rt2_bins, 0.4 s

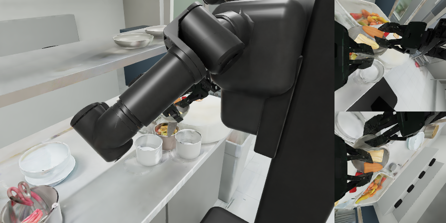R 334 -125 206, 78 18 -60, 52 -71 47, 35. L 266 -58 169, -1 -67 -74, -82 43 -38, 8. Camera -227 663 685, 54 -69 -48, -79 -61 -1

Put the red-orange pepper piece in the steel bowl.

0 128 129 123 127 129 128 176 128 128 128 128 128 128 255
